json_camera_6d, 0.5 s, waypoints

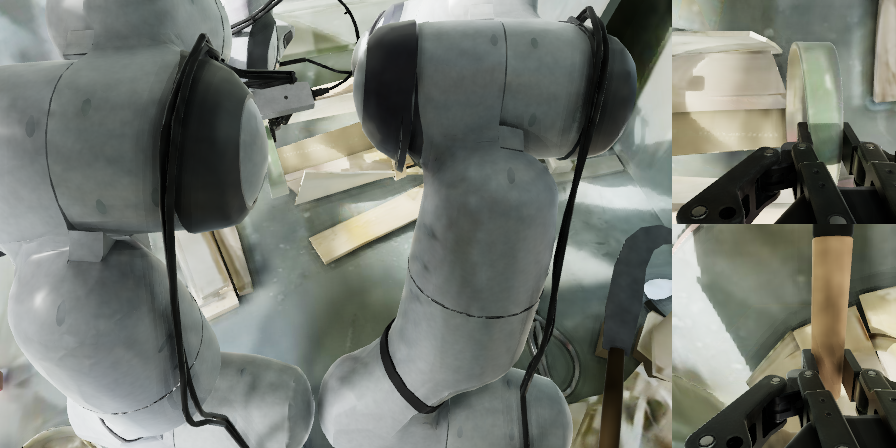R 147 -192 1096, -11 39 92, -8 91 -40, 22. L -128 -157 971, 2 52 86, -96 26 -13, 25. Camera 930, -2 -51 -86
{"right": {"position": [0.147, -0.192, 1.096], "rotation": [0.991, 0.120, 0.067, -0.084, 0.915, -0.395], "gripper": 0.022}, "left": {"position": [-0.128, -0.157, 0.971], "rotation": [0.289, 0.816, -0.501, -0.957, 0.257, -0.133], "gripper": 0.025}}

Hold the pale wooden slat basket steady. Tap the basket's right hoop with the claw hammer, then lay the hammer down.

{"right": {"position": [0.161, -0.185, 1.083], "rotation": [0.991, 0.124, 0.047, -0.096, 0.916, -0.389], "gripper": 0.000}, "left": {"position": [-0.127, -0.153, 0.972], "rotation": [0.276, 0.820, -0.501, -0.961, 0.248, -0.122], "gripper": 0.060}}
